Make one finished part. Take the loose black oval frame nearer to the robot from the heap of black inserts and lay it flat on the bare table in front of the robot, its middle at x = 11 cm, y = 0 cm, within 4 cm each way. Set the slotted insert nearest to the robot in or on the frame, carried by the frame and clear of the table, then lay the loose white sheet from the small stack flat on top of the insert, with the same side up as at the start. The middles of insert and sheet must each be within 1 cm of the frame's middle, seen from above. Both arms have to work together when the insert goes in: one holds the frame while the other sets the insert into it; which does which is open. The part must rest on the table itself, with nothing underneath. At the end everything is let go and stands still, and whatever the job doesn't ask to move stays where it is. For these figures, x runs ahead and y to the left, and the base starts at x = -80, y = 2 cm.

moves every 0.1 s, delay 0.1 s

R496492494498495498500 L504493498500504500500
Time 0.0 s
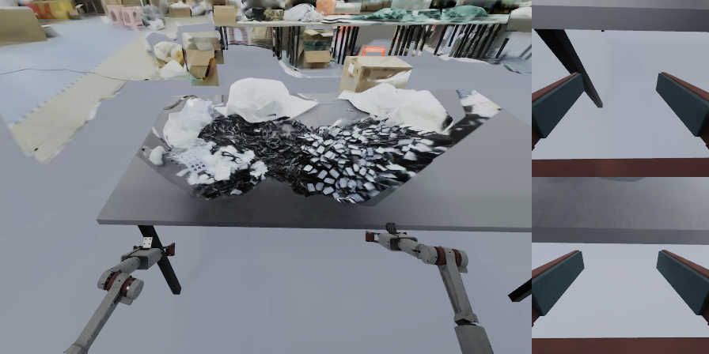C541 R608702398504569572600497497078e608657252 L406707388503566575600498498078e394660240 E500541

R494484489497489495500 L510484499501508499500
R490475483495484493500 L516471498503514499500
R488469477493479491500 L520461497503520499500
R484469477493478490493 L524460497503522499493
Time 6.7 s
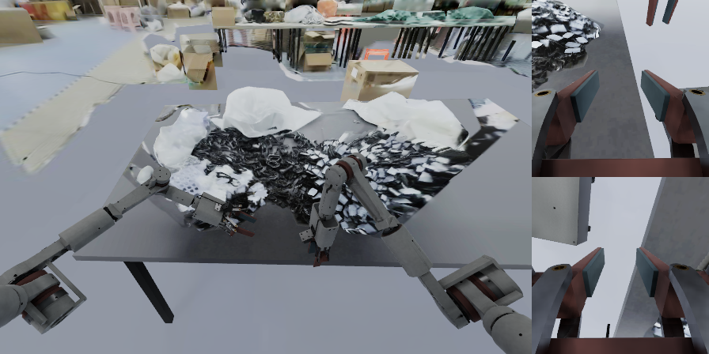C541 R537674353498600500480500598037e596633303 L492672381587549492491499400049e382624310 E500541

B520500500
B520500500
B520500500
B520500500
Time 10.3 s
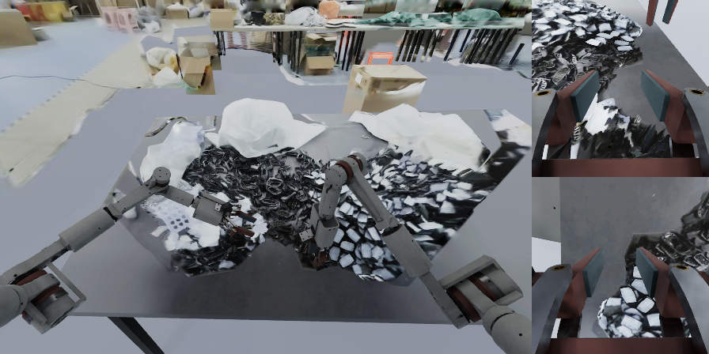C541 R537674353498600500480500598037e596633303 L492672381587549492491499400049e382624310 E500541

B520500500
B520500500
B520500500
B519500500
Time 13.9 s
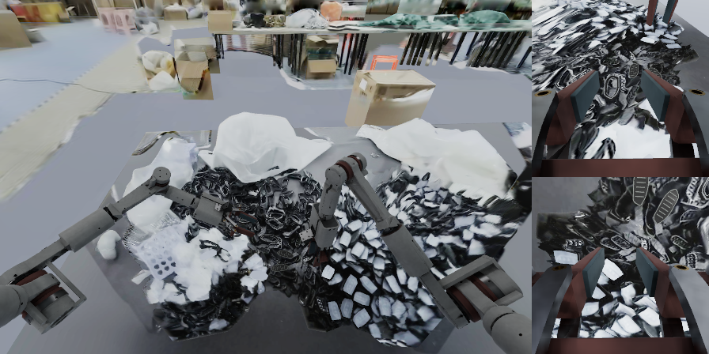C541 R537674353498600500480500598037e596633303 L492672381587549492491499400049e383624310 E500541

B515500500
B510500500
hold
hold
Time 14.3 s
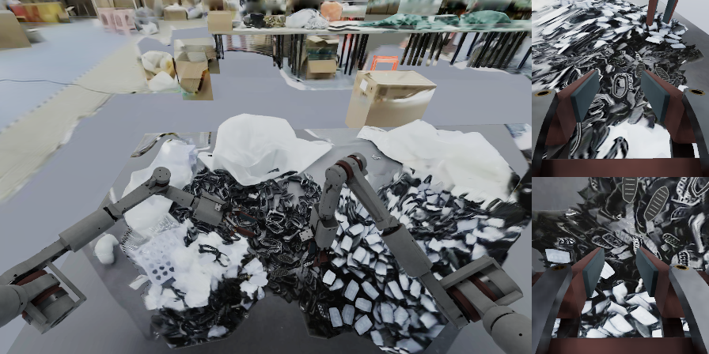C541 R537674353498600500480500598037e596633303 L492672381587549492491499400049e383624310 E500541

hold
hold
L506509499
L512518499
L518523497499499499500
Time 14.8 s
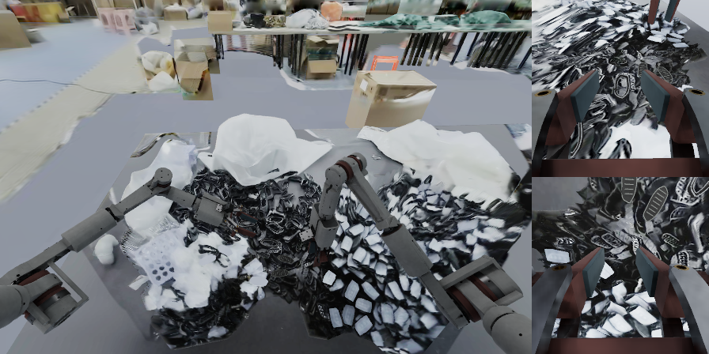C541 R537674353498600500480500598037e596633303 L494674381587549492491500400049e385624310 E500541

L522525497
L517520497
L512513498
L506506499
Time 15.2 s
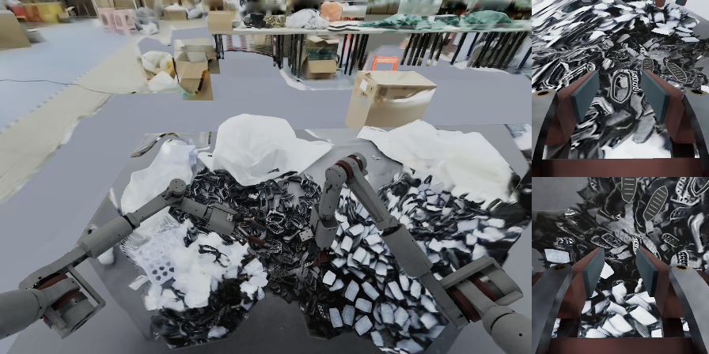C541 R537674353498600500480500598037e596633303 L501684380587548492492499400049e392627310 E500541

L502501499
hold
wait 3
L498505500
L497510499
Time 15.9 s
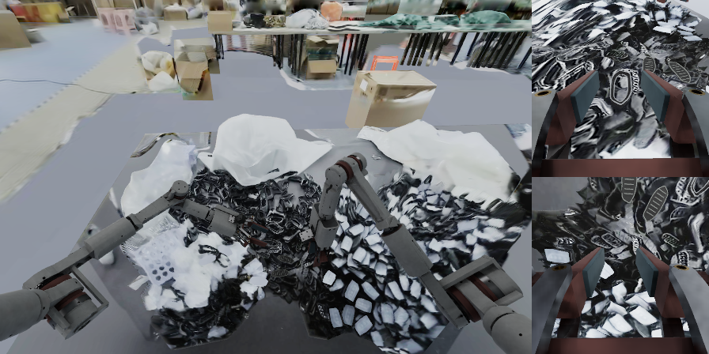C541 R537674353498600500480500598037e596633303 L502685380587548492492499400049e394627310 E500541

L498510499
L499509499
L500506500
L501504500
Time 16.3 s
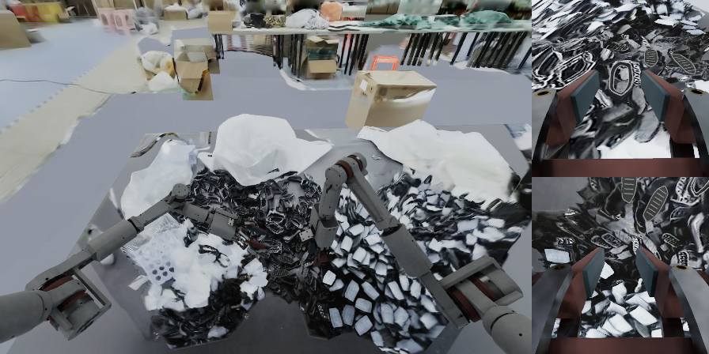C541 R537674353498600500480500598037e596633303 L501689380587548493492499400049e395628309 E500541

hold
hold
hold
hold
L499501499500500501486
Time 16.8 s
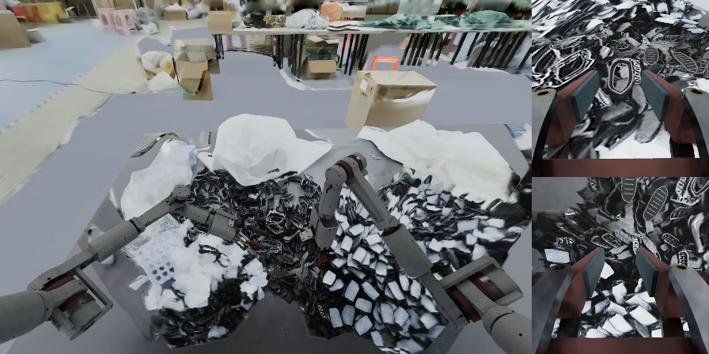C541 R537674353498600500480500598037e596633303 L501690380587548492492499400049e395628309 E500541

L498501498500500501486
L498501499500500500480
L499501500500500500488
L500500500500500500492
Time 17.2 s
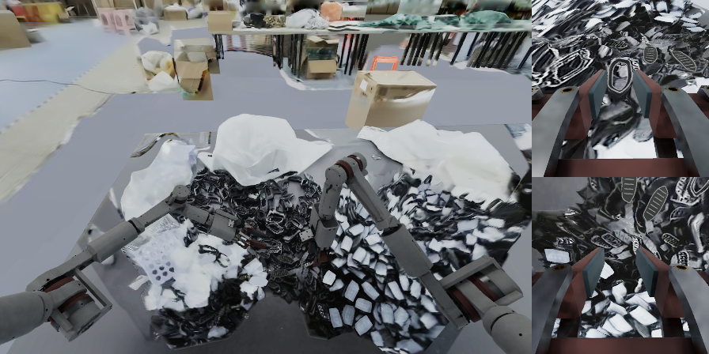C541 R537674353498600500480500598037e596633303 L501690379587548492492499400030e395629309 E500541

L500500500500500500495
L500500500500500500495
L500500500500500500495
L500500500500500500505
hold
L500490499
L500480498
L501477480500499500500
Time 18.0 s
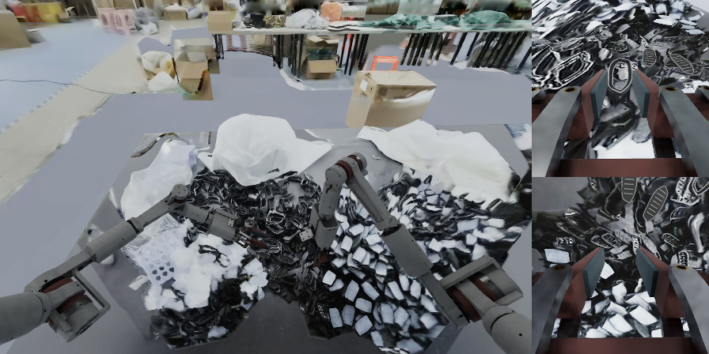C541 R537674353498600500480500598037e596633303 L501687379587548493492499400029e392629307 E500541

L502476462500498500500
L502487447501499500500
L503497440501498500500
Re495503497 L503502436
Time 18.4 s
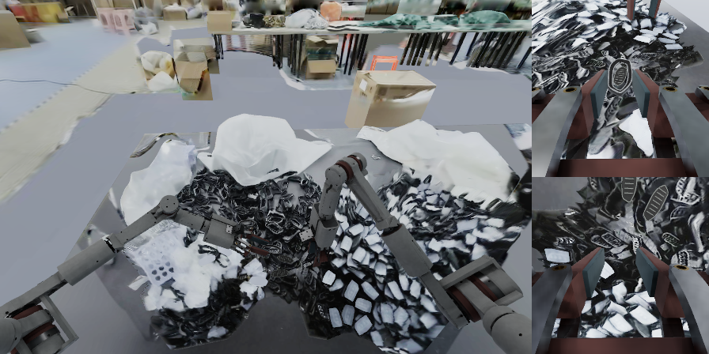C541 R537674353498600500480500598037e596633303 L502679363587549496495499400029e380636296 E500541

Re494503497 L503503436500498500500
R490506499 L502508439
R482511499 L502511440499498500500
R469518498499501500500 L502516450
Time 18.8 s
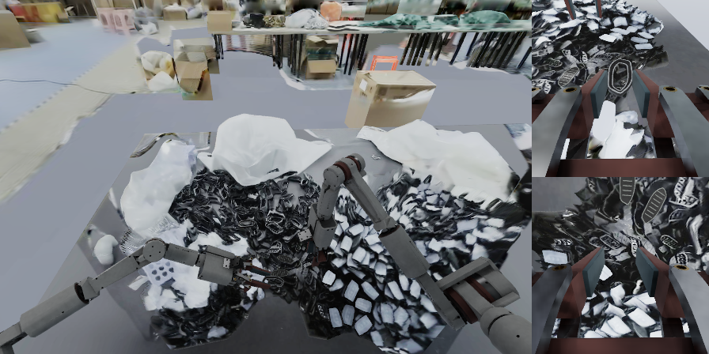C541 R535675354498600500480499598037e593634302 L503681337587549499499500400029e370644278 E500541

R459523498 L501522456499499500500
R463525497 L501523466
R471525497 L500525475500499500500
R481519497 L501523485
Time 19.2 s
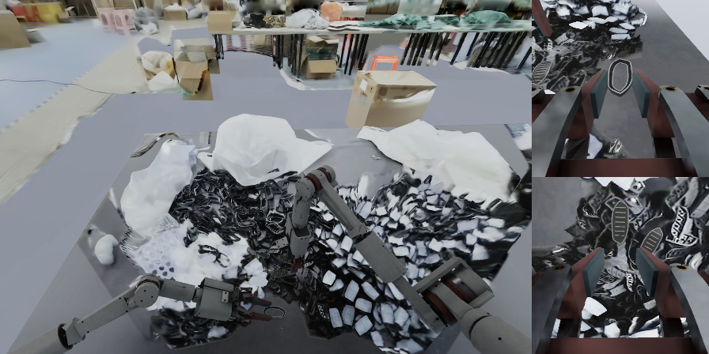C541 R520685354498600500481500598037e584635301 L504689320587549500501499400029e367649264 E500541

R489514498 L502520492
R495507499 L501514497
R499501499 L500510499
L500505500
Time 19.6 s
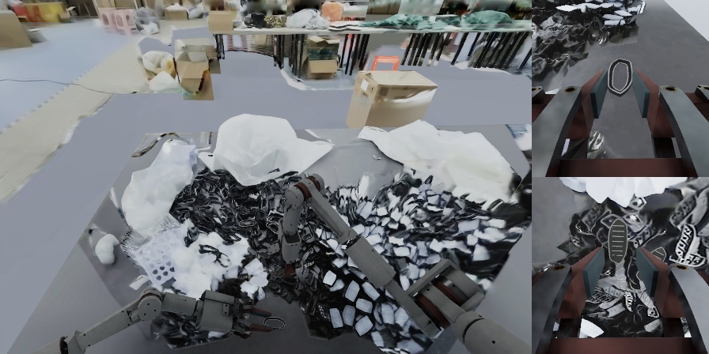C541 R516690353498600500481500598037e580635300 L504696317587548501501499400029e367650260 E500541

L500502500
hold
hold
hold
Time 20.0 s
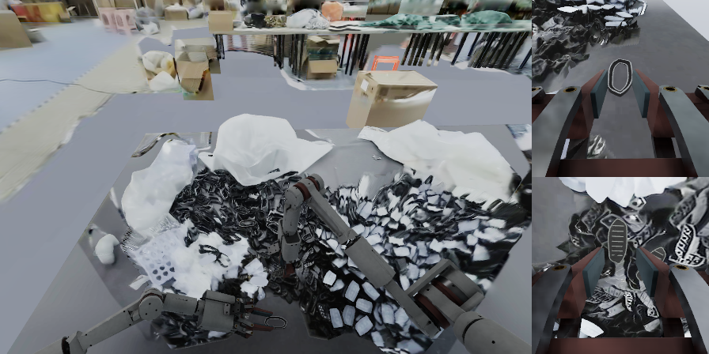C541 R516690353498600500481500598037e580635300 L505696318588548501502499400029e367650259 E500541

hold
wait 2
R500502499
R500504499
R501504499500499501500
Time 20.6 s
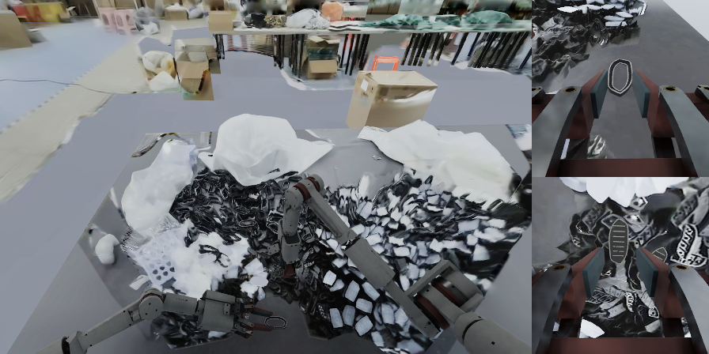C541 R516690353498600500481500598037e580636299 L505696318588548501502499400029e367650259 E500541

R501504499
R501504499
R501504499
R500504500
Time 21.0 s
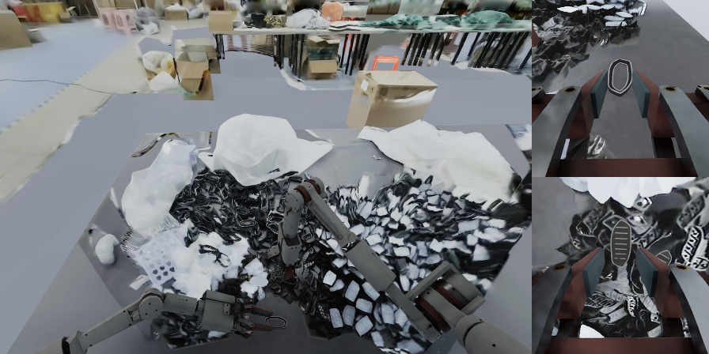C541 R516692352497600499480500598037e580637298 L505696318588548501502499400029e367650259 E500541

R500504500
R500503499
R500503499
R500503500
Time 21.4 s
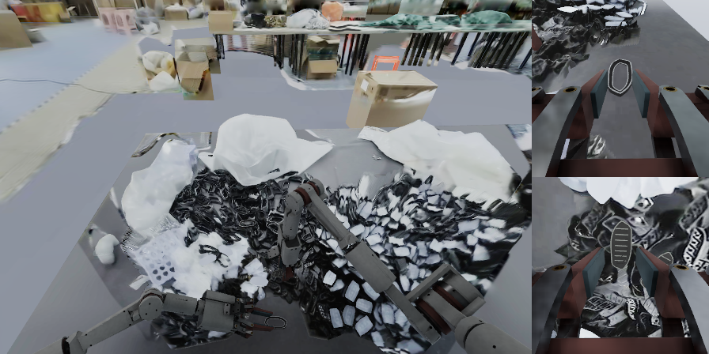C541 R515693352497600499480500598037e580637298 L505696318588548501502499400029e367650259 E500541

R501503500 L499502500
R501502500
R500502500
R500502500
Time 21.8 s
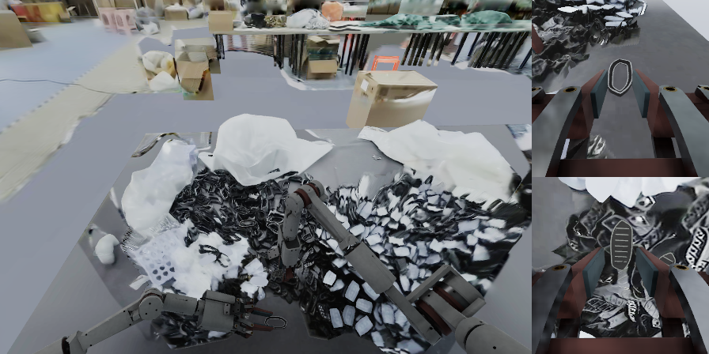C541 R515694352497600499480500598037e581637298 L505696318588548501502499400029e367650259 E500541

R500500500
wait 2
R501499500
R501498500
hold
R501500500
R502500500
R501500500500500500490
R501500500500500500490
R501500500500500500493
hold
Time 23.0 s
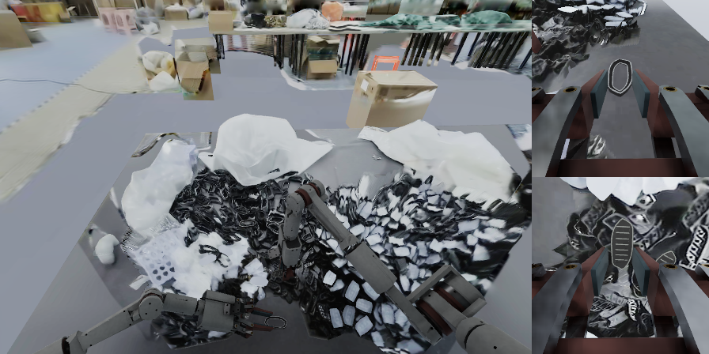C541 R516694352497600499480500598028e581637298 L505696318588548501502499400029e367650259 E500541

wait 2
R500500500500500500490
R500500500500500500490
R500500500500500500493
hold
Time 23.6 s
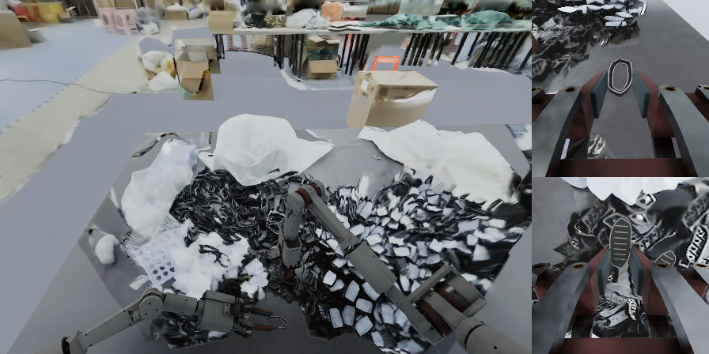C541 R516694352497600499480500598022e581637298 L505696318588548501502499400029e367650259 E500541

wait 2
R501489499500500500507
R501478498
R509480478500505500500
R517484458501509500500
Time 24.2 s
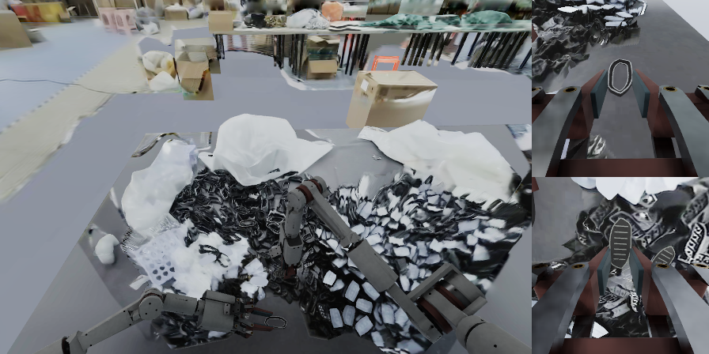C541 R517689349498600499481501598022e582638297 L505696318588548501502499400029e367650259 E500541

R512495447501509500500
R504503442500510501500
R495509451500507501500
R488514461499503500500
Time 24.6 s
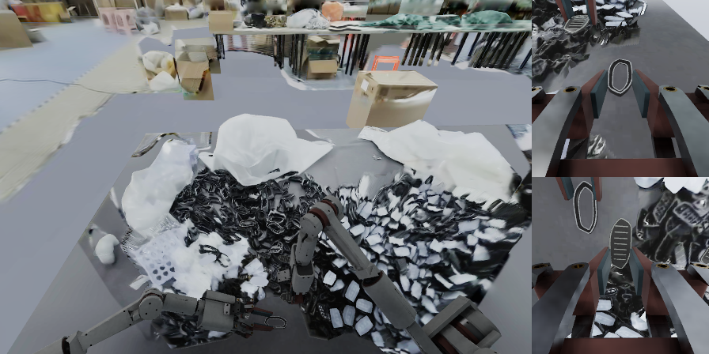C541 R521687328497600500496500600021e586647285 L505696318588548501502499400029e367650259 E500541

R488512474
R490510485
R495505493
R498501498
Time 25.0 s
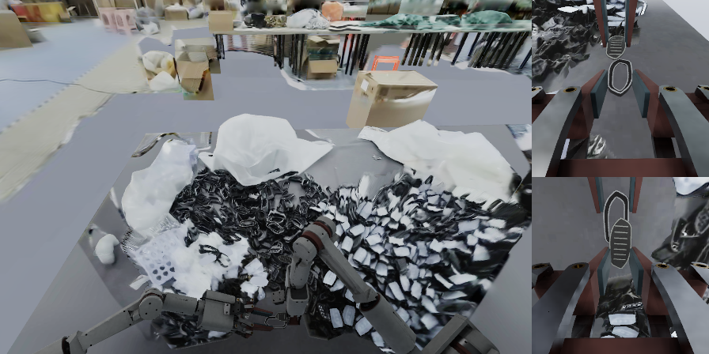C541 R518692319498600499498501600021e584651278 L505696318588548501502499400029e367650259 E500541

hold
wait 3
R495501500500500495500
R490501499501500489500
R487501499501499487500
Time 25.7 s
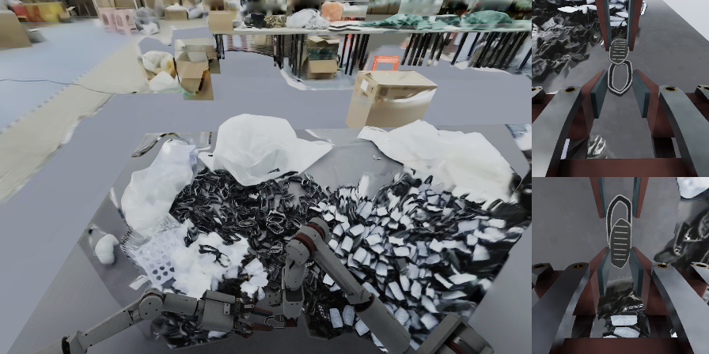C541 R516692318503600500498500600021e580650279 L505696318588548501502499400029e367650259 E500541

R486502500500499487500
R488504500500499491500
R491505500500499495500
R497506499
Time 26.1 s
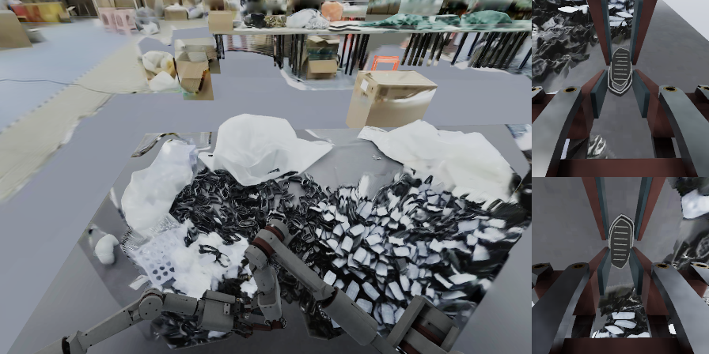C541 R511694318519598500497501600021e569645283 L505696318588548501502499400029e367650259 E500541

R500505499e504499505
R501503500e505498505
R501501502
hold
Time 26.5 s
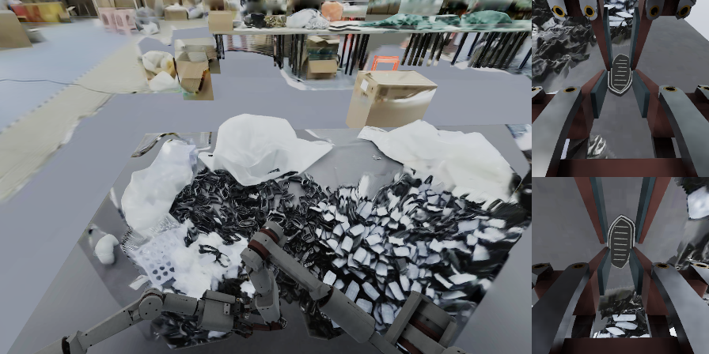C541 R510695317521598500498501600021e569644285 L505696318588548501502499400029e367650259 E500541

hold
hold
R501501500
R502503500500499500500
R501502500
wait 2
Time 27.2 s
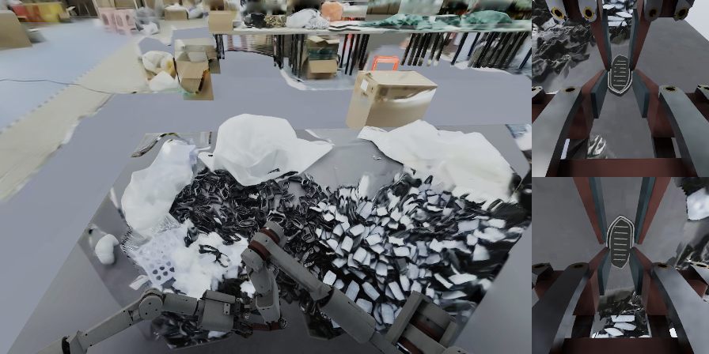C541 R510696318520598500497500600021e569644285 L505696318588548501502499400029e367650259 E500541

hold
R500500500501500499514
R500500499500500499509
R500500499500500500505
hold
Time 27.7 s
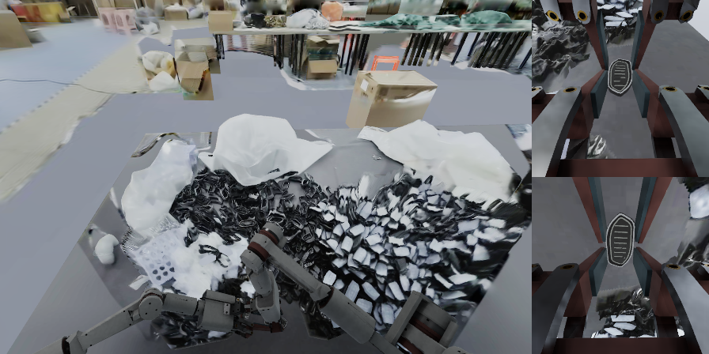C541 R511696318521598500497500600031e569644285 L505696318588548501502499400029e367650259 E500541

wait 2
R499498501
R498497501
R502490500 L500501499500500500515
R505484500 L499501500500500500515
R502476512500501503500 L499501500500500500511
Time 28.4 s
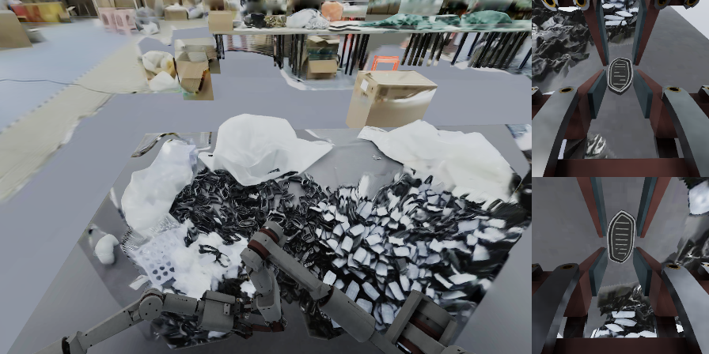C541 R512694317522598500497501600031e569643286 L504697318588548501501500400037e367650259 E500541

R498470523500502505500e503486522
R490476536501504507510e501482525 L494493499
R482482545501505509510 L488485499
R475493539501505509507 L475479498
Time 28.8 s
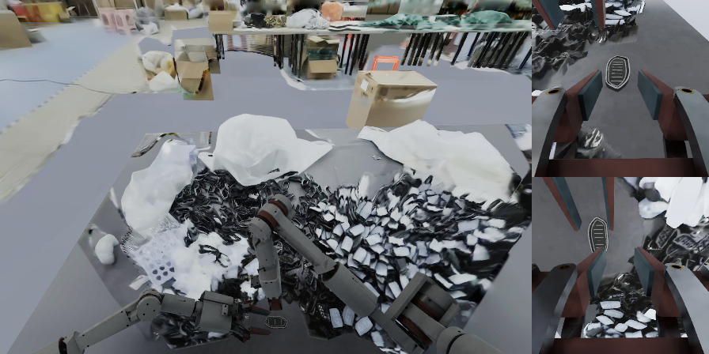C541 R509683329513599500501500600036e569638293 L503695317587548501501499400042e365649259 E500541

R470503533501505509500 L464476497
R475510524500503506500 L459476497
R482513517500502504500 L457477496
R490513510 L463481496
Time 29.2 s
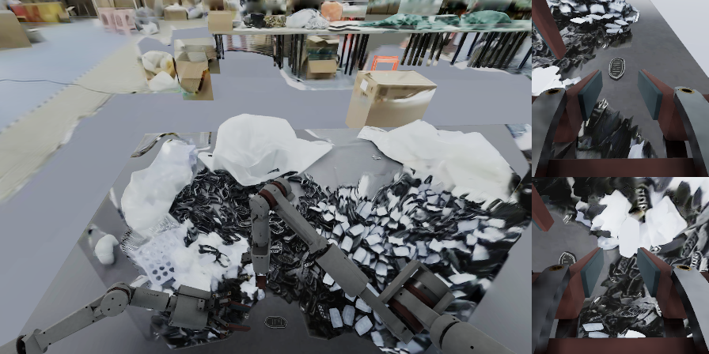C541 R498685343502600501507499600039e566634297 L488685316588548501501499400042e352642257 E500541

R495511506e501496506 L470486497
R498506503e503495507 L478490498e477481500
R502501502 L486493499e483484503
L493497499
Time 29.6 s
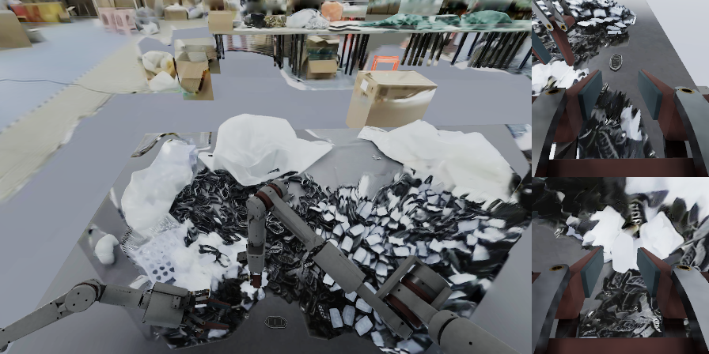C541 R495688345500600500507500600039e565632298 L476679315587549501502499400042e341634255 E500541

L498499500
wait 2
R500502500500499500500
R501503500
R502504501499498499500
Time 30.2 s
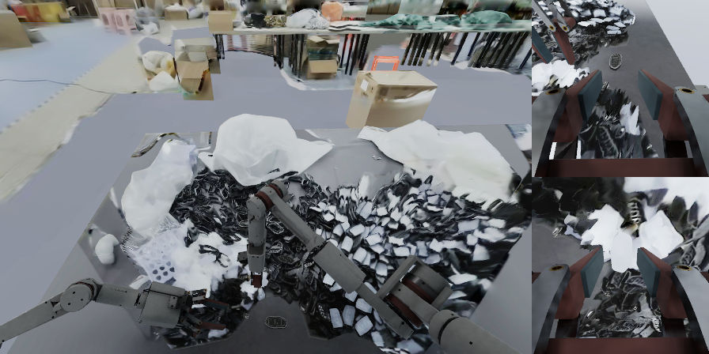C541 R495689345500600501507499600039e565632299 L475679314587549501501499400042e339633255 E500541

R501504501
R501503501500499500500
R501504500
R501504500
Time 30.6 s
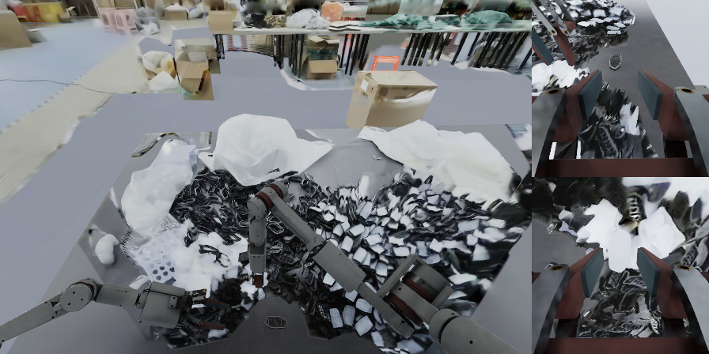C541 R496690345501600500505500600039e566632299 L475679314587549501501499400042e339633255 E500541

R501504500
R500504500e505499503
R500503500e505498504
R501502501
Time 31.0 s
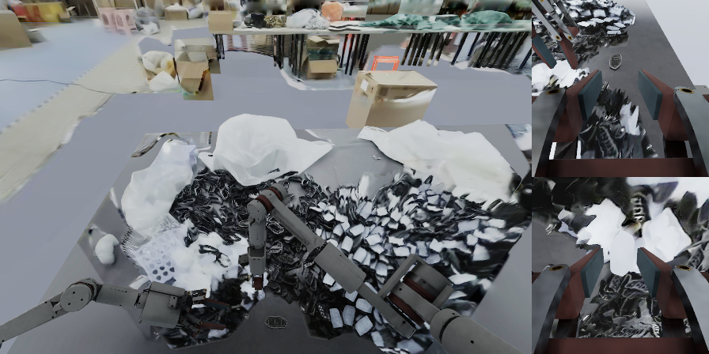C541 R496692345500600500504500600039e566632299 L475679314587549501501499400042e339633255 E500541

R501503500
R501503500
R501503500
R500502500
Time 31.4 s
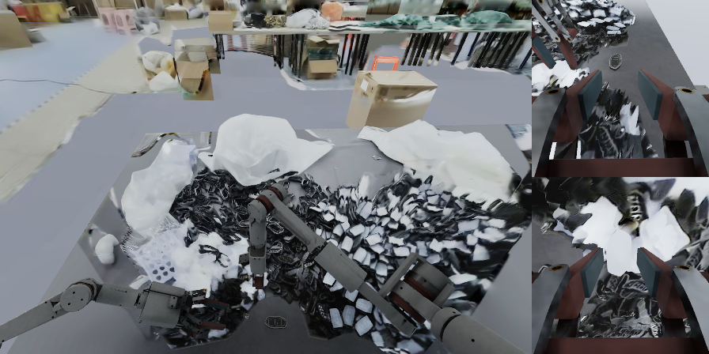C541 R496693346500600500504500600039e567632300 L475679314587549501501499400042e339633255 E500541

R500502500
R500502500
R500502499
R500502499
